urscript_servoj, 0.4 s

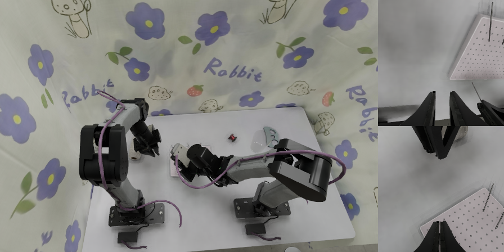R joints 60 82 23 21 -1 3, 172 76 84, 37 69 -62, 85 -52 -6, 1. L joints -6 95 59 -68 17 -17, 218 159 93, -25 -27 -93, 26 -94 21, 13. Camera -149 37 898, 52 -2 -86, -6 -100 -1
servoj([1.0482, 1.4342, 0.4003, 0.3617, -0.0172, 0.0608]) # right
rq_move(253) # right
servoj([-0.0963, 1.6616, 1.0367, -1.1801, 0.2956, -0.2929]) # left
rq_move(218) # left

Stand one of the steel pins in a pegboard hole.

servoj([1.0696, 1.4704, 0.3312, 0.5844, 0.0024, 0.0049]) # right
rq_move(255) # right
rq_move(220) # left
